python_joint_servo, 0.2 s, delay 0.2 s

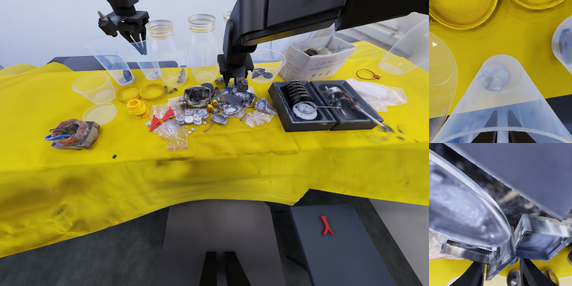R joints -103 13 112 -88 46 56 -41, 629 -33 13, 25 5 -97, -16 99 1, 31. L joints 107 -30 -120 59 -65 -13 80, 705 277 89, 1 0 -100, 16 99 1, 9. Torso joints 176. Base. Camera 215 26 289, 50 0 -87, 0 -100 -1
right.servo_j([-1.792, 0.227, 1.960, -1.533, 0.808, 0.970, -0.712])
right.gripper.move(0.031)
left.servo_j([1.875, -0.532, -2.086, 1.029, -1.127, -0.234, 1.405])
left.gripper.move(0.009)
torso.move(0.176)
base.move(0.000, 0.000, 0.000)

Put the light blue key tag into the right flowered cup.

right.servo_j([-1.787, 0.225, 1.966, -1.528, 0.808, 0.963, -0.717])
right.gripper.move(0.014)
base.move(0.000, 0.000, -0.004)
